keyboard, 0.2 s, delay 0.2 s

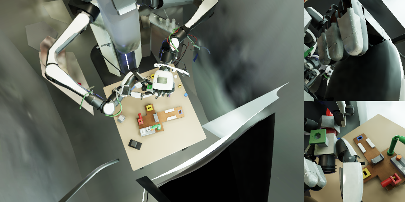R -4 1247 428, 77 63 -5, -16 11 -98, 30, tips 43 101 66, 46 45 72, 22 75 5, 35 74 -9, 46 75 -28. L 46 1240 418, -50 87 -2, -17 -12 -98, 37, tips 38 -105 73, 39 -42 75, 22 -73 14, 36 -74 -2, 51 -73 -16. Camera 1452, 0 96 28, 100 0 0

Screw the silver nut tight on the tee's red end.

R> w1 x15 L> x15
